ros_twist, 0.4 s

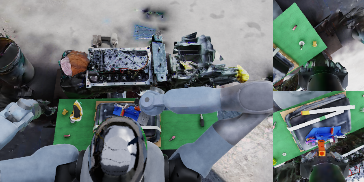R 320 -50 704, 30 15 -94, 25 94 22, 22. L 297 411 677, 44 -3 -90, 49 85 21, 42. Camera -28 -38 1726, 38 1 -92, 6 -100 1

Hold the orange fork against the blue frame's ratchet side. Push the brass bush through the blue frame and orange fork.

right_twist: {linear: {x: 0.000, y: 0.000, z: 0.000}, angular: {x: 0.00, y: 0.00, z: 0.00}}
right_gripper: {position: 0.000}
left_twist: {linear: {x: 0.035, y: -0.017, z: -0.088}, angular: {x: 0.18, y: 0.63, z: 0.08}}
left_gripper: {position: 0.042}
